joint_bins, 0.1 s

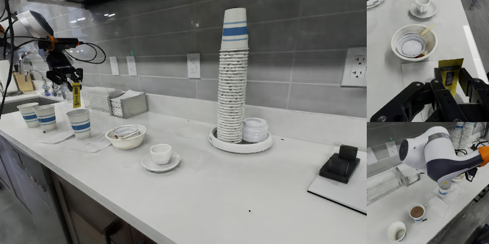R joints 10 36 43 -80 -52 64 -32, 511 234 221, -6 -76 -65, -100 7 1, 30. Camera 133 -581 337, 75 57 -34, 59 -80 -5

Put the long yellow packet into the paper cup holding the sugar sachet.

129 128 127 128 128 128 128 46
